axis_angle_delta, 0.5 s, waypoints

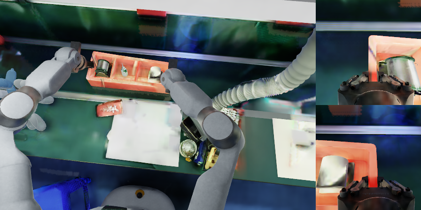R 757 -129 74, 52 1 -85, 2 -100 0, 19. L 776 324 76, 45 1 -90, 1 -100 0, 19. Camera 164 -123 1120, 37 4 -93, 11 -99 0

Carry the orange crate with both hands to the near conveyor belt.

right position: 0.7 0.1 0.3; rotation: 0.10 -0.98 -0.16 1.0; gripper: 0.3
left position: 0.9 0.3 0.4; rotation: 0.11 -0.97 0.21 1.4; gripper: 0.2
